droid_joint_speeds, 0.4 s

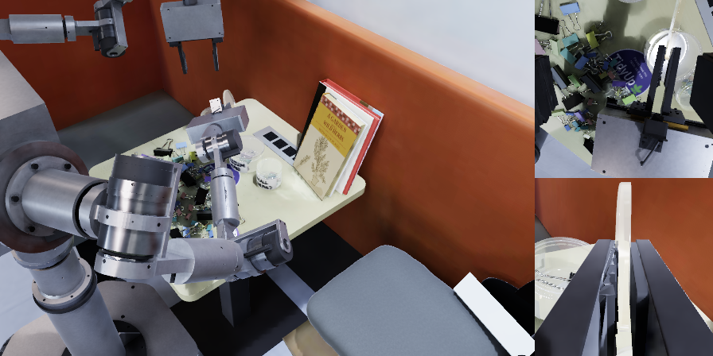R joints 142 -93 -121 -72 12 34 5, 501 93 161, 68 67 -30, 74 -61 29, 6. L joints 4 90 -69 -63 -54 124 -120, 469 150 284, -1 -11 -99, 82 -56 5, 72. Camera -107 -822 939, 46 56 -69, 77 -64 -1

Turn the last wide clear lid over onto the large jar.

[0.06, -0.06, -0.04, 0.14, -0.05, -0.07, 0.97, 1.00, 0.00, 0.00, 0.00, 0.00, 0.00, 0.00, 0.00, 0.00]
